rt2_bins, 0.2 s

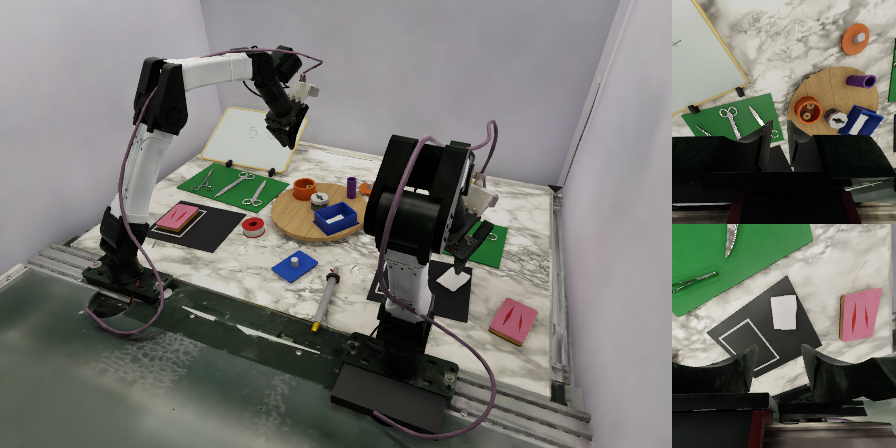R 244 -334 85, 37 -20 -91, -46 -89 0, 72. L 481 144 159, 47 -16 -87, -32 -95 0, 25. Camera -473 -370 673, 75 29 -59, 37 -93 0

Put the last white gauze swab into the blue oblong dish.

0 126 125 122 128 130 127 42 128 128 128 128 128 128 181
